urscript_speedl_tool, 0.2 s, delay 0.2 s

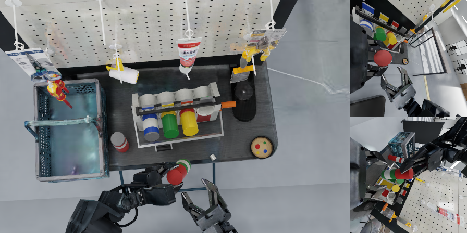R 52 1392 113, -52 17 84, 77 -33 54, 62. L -4 1337 143, 68 63 37, 21 31 -93, 44. Camera 1603, 0 97 22, 100 0 0

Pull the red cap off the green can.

speedl(in_tool([0.001, -0.001, 0.001, -0.01, 0.01, -0.01]), a=5) # right
rq_move(103) # right
speedl(in_tool([0.000, 0.000, 0.000, 0.00, 0.00, 0.00]), a=5) # left
rq_move(255) # left
